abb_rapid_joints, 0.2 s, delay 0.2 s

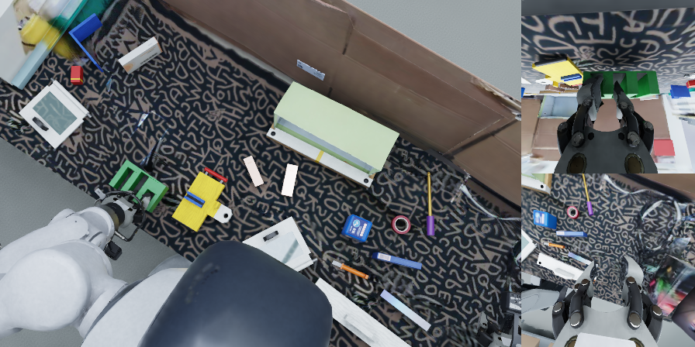R joints -127 -33 143 -121 -16 -15 71, 331 -446 236, 50 18 -85, 34 -94 0, 41. L joints 160 -53 -105 -137 -126 -15 27, 150 339 72, 50 -2 -86, 3 100 0, 17. Camera 185 14 1272, 14 9 -99, 53 -85 0
T_ROB_R: MoveAbsJ [-127.4,-32.7,143.2,-121.0,-16.1,-15.3,71.3], vmax, fine, tool0;
T_ROB_R: g_MoveTo 40.7;
T_ROB_L: MoveAbsJ [159.9,-53.0,-104.6,-137.3,-125.7,-15.3,26.7], vmax, fine, tool0;
T_ROB_L: g_MoveTo 17.3;

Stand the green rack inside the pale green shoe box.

T_ROB_R: g_MoveTo 39.7;
T_ROB_L: MoveAbsJ [153.1,-51.4,-98.5,-138.9,-123.1,-20.6,31.6], vmax, fine, tool0;
T_ROB_L: g_MoveTo 0.0;
